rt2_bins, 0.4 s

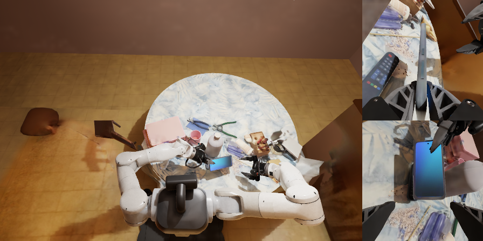R 244 -381 182, 40 61 -69, 81 12 57, 81. L 287 -205 138, -23 -84 -50, -65 -25 72, 10. Camera -153 5 1337, 54 -2 -84, -4 -100 -1

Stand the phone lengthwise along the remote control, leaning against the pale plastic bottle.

0 124 92 134 128 128 128 0 164 136 110 129 57 101 255
